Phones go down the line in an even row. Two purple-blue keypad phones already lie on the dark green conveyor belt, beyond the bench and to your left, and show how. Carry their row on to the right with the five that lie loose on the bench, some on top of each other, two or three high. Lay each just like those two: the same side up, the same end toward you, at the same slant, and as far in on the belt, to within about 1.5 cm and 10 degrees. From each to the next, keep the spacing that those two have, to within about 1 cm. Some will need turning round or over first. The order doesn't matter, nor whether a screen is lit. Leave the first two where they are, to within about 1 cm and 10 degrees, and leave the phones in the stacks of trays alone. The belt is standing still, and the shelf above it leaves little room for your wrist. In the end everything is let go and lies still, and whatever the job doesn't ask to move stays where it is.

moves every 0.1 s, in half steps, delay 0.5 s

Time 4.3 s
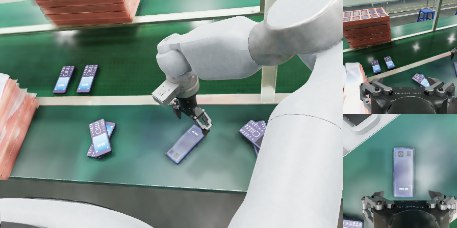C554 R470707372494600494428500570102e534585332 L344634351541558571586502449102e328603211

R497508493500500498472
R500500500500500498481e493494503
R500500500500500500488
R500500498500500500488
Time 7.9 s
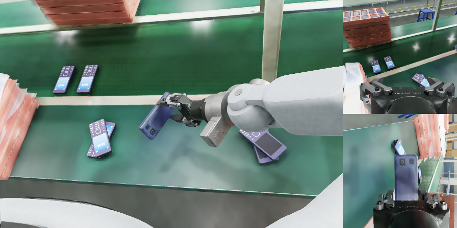C554 R452672371420542543465409524054e573585301 L344634351541558571586502449102e328603211

R502432457510496522490e516502464
R502450467507498517490e511502473
R500472478504498511490e505502485
R500490488e503502493
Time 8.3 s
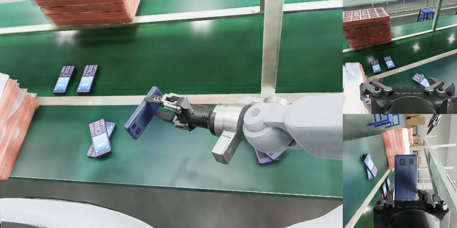C554 R450650359411514543490401510054e580586290 L344634351541558571586502449102e328603211

R499500494
hold
hold
hold
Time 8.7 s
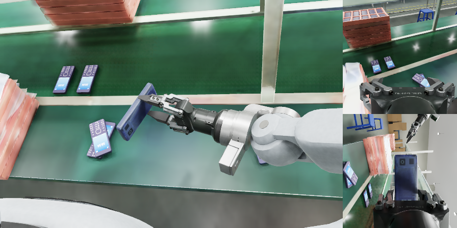C554 R450639353409500542502400504054e582586284 L344634351541558571586502449102e328603211

L511500502500502498500e497500505
L540502509498508488500e487502515
L584504515498518476500e474502533
L621504518494526469500e463504550
L649502513490532459500e455504565
L671494502485538452500e450500581
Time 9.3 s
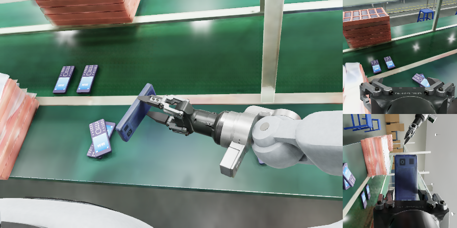C554 R450639353409499541503400504054e582586284 L344634351541558571586502449102e327603212

L679488489480540449500e448496593
L680480474474542448500e449490605
L671476459466540447500e453482615
L654474453460538451500e460474622
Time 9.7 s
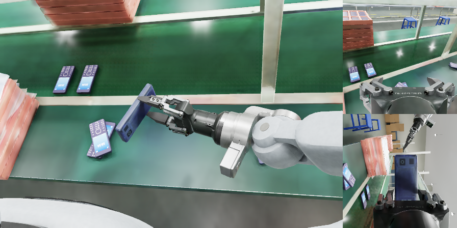C554 R450639352409499541503400504054e582586284 L367634354564548559574481435102e321603221

L633478448453534456500e467466626
L613484452448530463500e477458628
L592496458446524472500e487450627
L572508470445518480500e496444621
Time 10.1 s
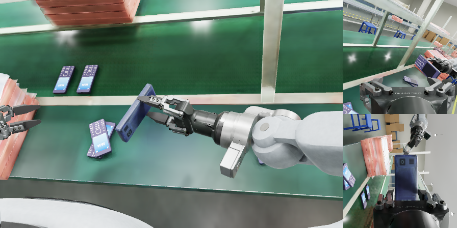C554 R450639352409499541503400504054e582586284 L404629349592525529538445426102e311601242

L553522480445512488500e505440613
L537532491446506496500e513438603
L522542500451502501500e519440590
L511546506458498506500e523440579
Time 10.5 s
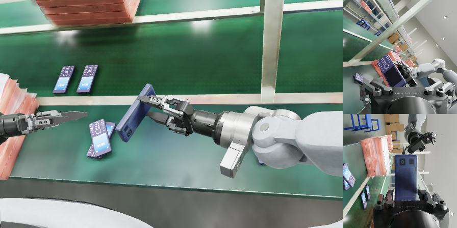C554 R450639352409499541503400504054e582586284 L428624340600502503504415447102e306593267

L502546512465494509500e524444565
L496544511471494510500e521456549
L494534511481494508500e517468535
L493520507491496506500e510480519
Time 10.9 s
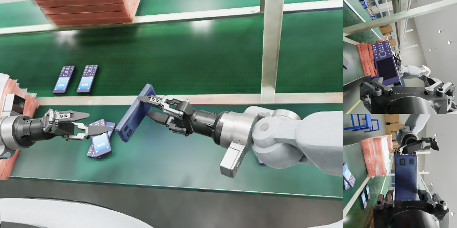C554 R450639352409499541503400504054e582586284 L437629337600496498496402482102e308581287

L496508503e503492507
hold
hold
hold
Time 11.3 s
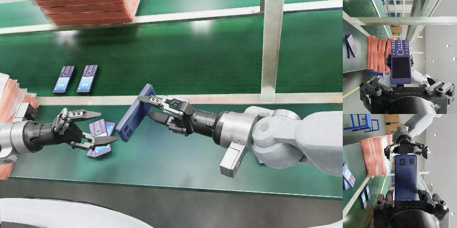C554 R450639352409499541503400504054e582586284 L437637340600501503501400503102e311572298

hold
L511500506500500500473
L522500510500500500473
Re495478515 L527498511500502500479
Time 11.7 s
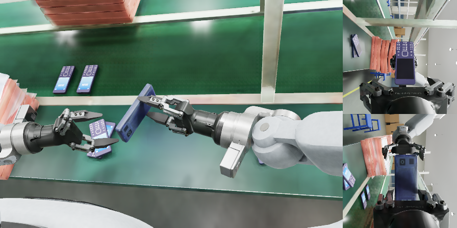C554 R450639352409499541503400504054e582586284 L437638340600503503503400504102e313570301

Re492474520 L526500509500502500494e527480546
L524500510e526482542
R503498504 L520500506
L519500505500500500495
Re493478516 L519500503502500500495
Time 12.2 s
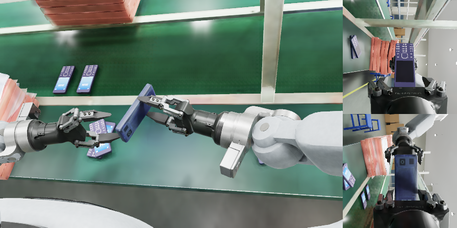C554 R450639352409499541503400504054e582586284 L440637342600503503503400505076e315569305

Re491476518 L518502499
L510500498500500500470
L504500497498500500471
L502500498500500500479
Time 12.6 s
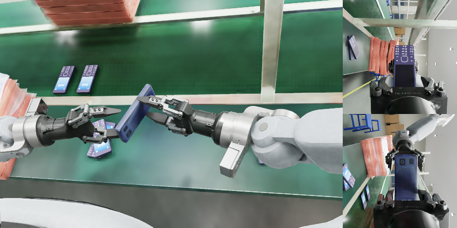C554 R450639352409499541503400504054e581583286 L445637344600503503503400504075e319567312

L502498498500500500489
L500498498500500500489
L500498498500500500489
R500502500500500500521
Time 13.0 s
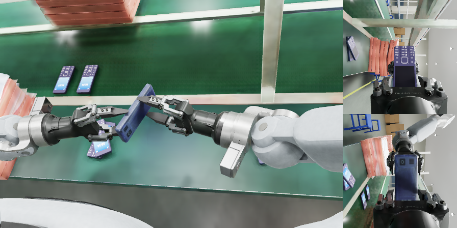C554 R450639352409499541503400504054e581582288 L447637344600503503503400503054e320567314

R500502500500500500521
R506500497500500500518 Le505494507
R511500494500500500506 Le505494507
R513500493
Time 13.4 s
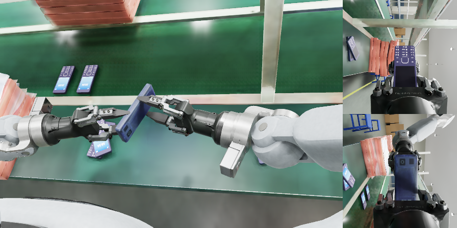C554 R450639352409499541503400504054e580581288 L447637344600503503503400503054e320567314

R511498494e501486496
R509498494e502486498
R507500493
R507500493
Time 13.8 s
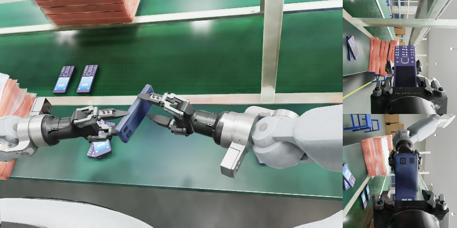C554 R451639352409499541503400504074e580581288 L447637343600503503503400504054e321566314

R509498492
R509498494
R509498494
R509498494
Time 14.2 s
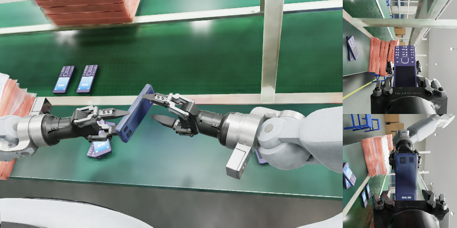C554 R453639351409499541503400504074e581579286 L447637344600503503503400503054e321566314

R509498494
R509498492
R509498492
R507500495
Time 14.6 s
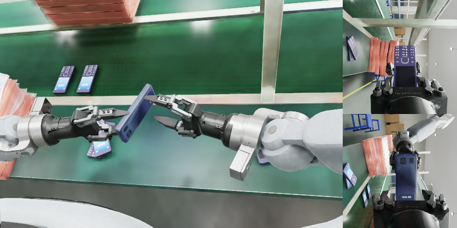C554 R455639351409499541503400504074e582579285 L447637344600503503503400503054e321566314

R504498497
hold
hold
hold
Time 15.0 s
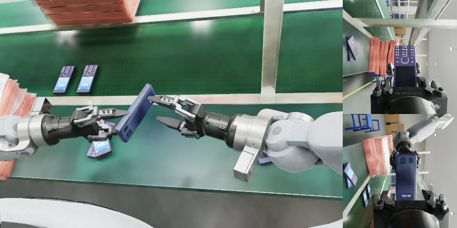C554 R457639350409499541503400504074e583579283 L447637344600503503503400503054e321566314

hold
L499510504500500502490e503500504
L497536515502500512490e508500511
L491572530507500525490e514498518
L481604550513502538490e519496525
L468630569517502548490e527498534
L454646590519500556490e532500539
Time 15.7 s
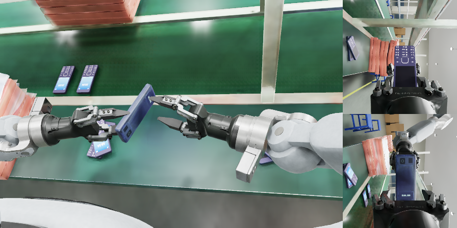C554 R457639349409499541503400504074e583579282 L447638344600503503503400503054e322566315

L437652610522498561490e537502544
L423648631524496565490e541504547
L410638647526494564490e546508548
L402618661528492564490e548512550
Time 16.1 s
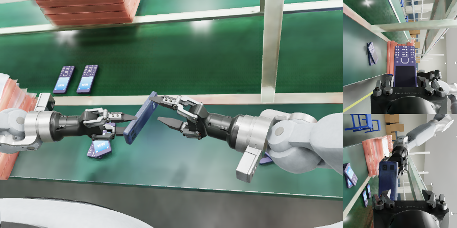C554 R457639349409499541503400504074e583579282 L444657352596528503528404495054e325565320

L396598670530490563490e550514548
L400570670530490560490e551516545
L405548663528488554490e551520541
L413526655527486548490e547520536
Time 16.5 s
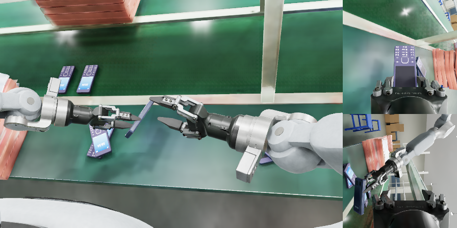C554 R457639349409499541503400504074e583579282 L430687376575566512567427483054e333566329

L422510637524484542490e543522533
L434498616521486537490e539520525
L448492593518488529490e532518520
L462492568514490520490e523514516
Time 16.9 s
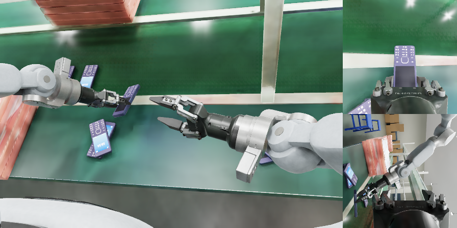C554 R457639349409499541503400504074e583579282 L410703409540586532591466478054e343568337

L477494539508494511490e514510508
L488500514503498506490e505504503
L495502505
L496502501
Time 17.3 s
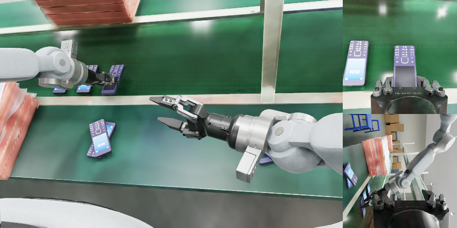C554 R457639349409499541503400504074e583579282 L397704432513587548599495484054e351572343

L496502501
L496502501
L496502501
hold
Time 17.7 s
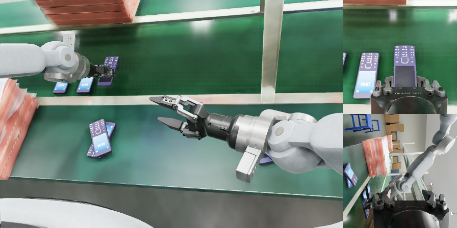C554 R457639349409499541503400504074e583579282 L394703437508586551599500486054e353573344

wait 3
L498512500
L498524500
L500530500
L502526502
L502522502
L502520502
L502518502
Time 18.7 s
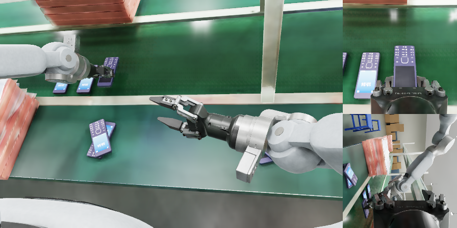C554 R457639349409499541503400504074e583579282 L393706437507586551599500487054e354574345

L503510504
L504508501e516498507
L505508503e518496507
L502504502500500500522
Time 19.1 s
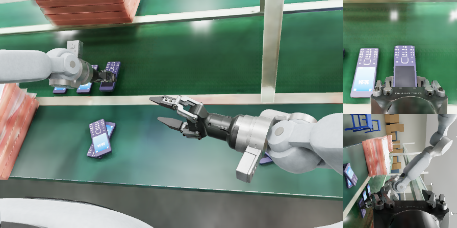C554 R457639349409499541503400504074e583579282 L393711437507586551599500486054e355578346

L499500504500500500522
L500488500500500500518
L502476498500500500506
L502468500
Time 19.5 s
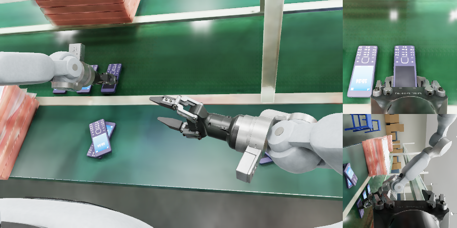C554 R457639349409499541503400504074e583579282 L394713437507586551599500486054e357579347

L502470498
L499480496
L500490498
hold
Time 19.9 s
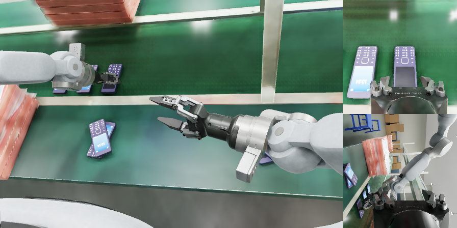C554 R457639349409499541503400504074e583579282 L393711438507586551599500487074e357577347

hold
hold
L501500494e498496498
L509500482502496498500e495494497
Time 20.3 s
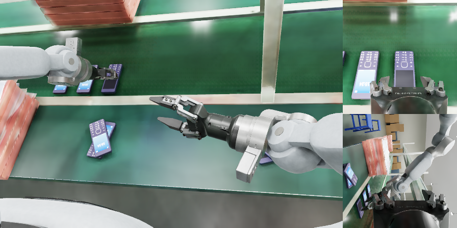C554 R457639349409499541503400504074e583579282 L394707438507585551599500486074e356574346

L516498464504492497500e491488494
L524498443503490495500e486482490
L528498421501488496500e481480487
L526496399499484496500e479478486
L524492381499480496500e479474484
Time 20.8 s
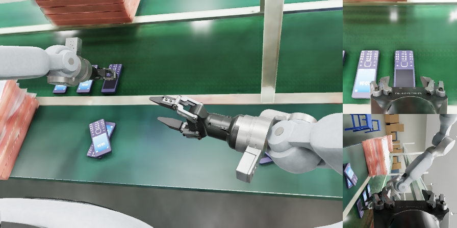C554 R457639349409499541503400504074e583579282 L394706437506585552599500488074e355573345

L517490364497478496500e478474482
L511490351493478497500e478474482
L503486345491476498500e478476482
L500480347489478498500e478478482
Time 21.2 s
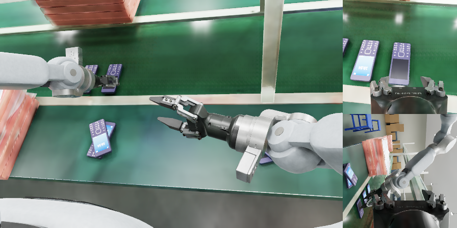C554 R457639349409499541503400504074e583579282 L397705424502584555600498499074e352570343

L495480354488480500500e481482483
L491480376490482502500e485486487
L494484401492488501500e490490490
L496490438494494501500e493494493
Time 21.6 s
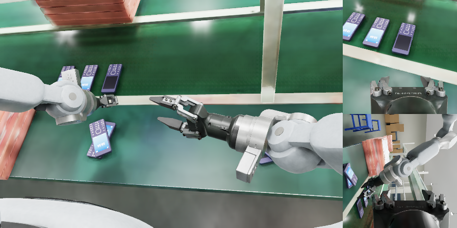C554 R457639349409499541503400504074e583579282 L397702398493584553598497517074e348565340

L499496474e497496496
L499498494
hold
hold
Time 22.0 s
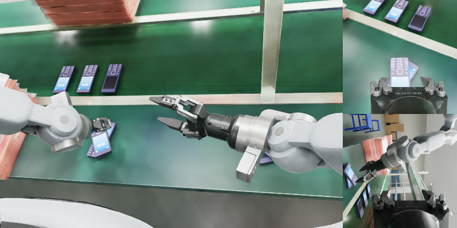C554 R457639349409499541503400504074e583579282 L395698373486588546595500530074e345562337

hold
L499510506
L498522511
L496528513e479544498
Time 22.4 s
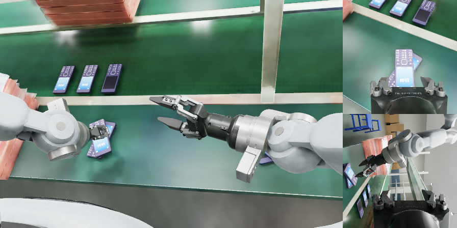C554 R457639349409499541503400504074e583579282 L394698370485588545595500531074e344563337

L497528515e470552493
L494530513
L497528515
L497526515e489536498
L497528515500500500494e485540495
L494528511500498500494
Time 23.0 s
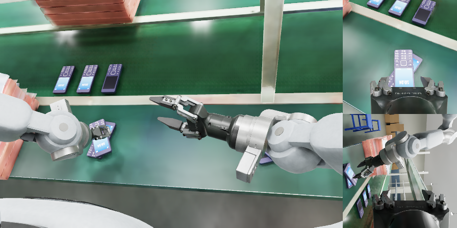C554 R457639349409499541503400504074e583579282 L394702372485588545595500531074e343567337

L496518511500500500495
L499508506500500500472
L502502502500500500473
L502502498500500500480
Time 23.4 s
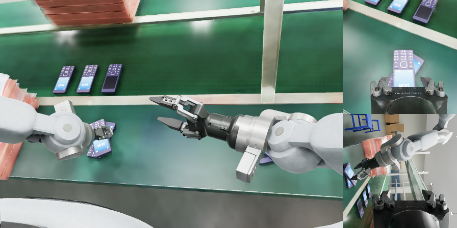C554 R457639349409499541503400504074e583579282 L393708375485588545595500531074e341573337

L502502500500500500489e495506497
L502502500500500500489
L502502498500500500489
L502490498
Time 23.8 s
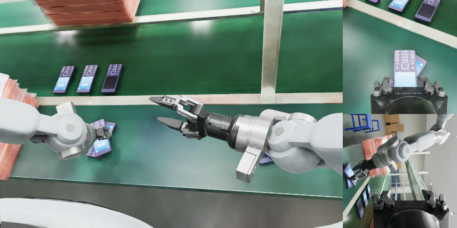C554 R457639349409499541503400504074e583579282 L392710376485588545595500532054e340576336

L502478500
L500468500
L500466502e476492478
L500468500e474494479
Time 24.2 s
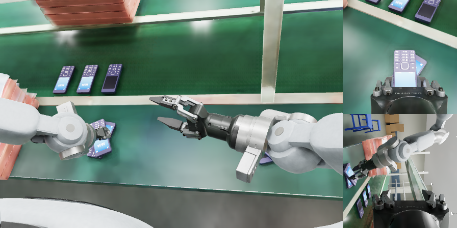C554 R457639349409499541503400504074e583579282 L392710376485588545595500532054e339576336

L502468502
L500466502
L502470502
L502482502
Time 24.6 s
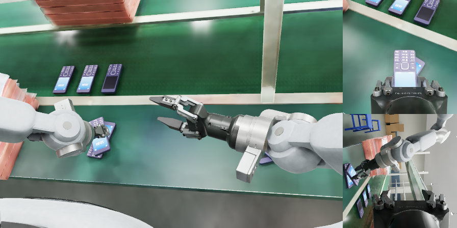C554 R457639349409499541503400504074e583579282 L392705376484588545595501532054e338574334

L500492502
L498496502
hold
hold
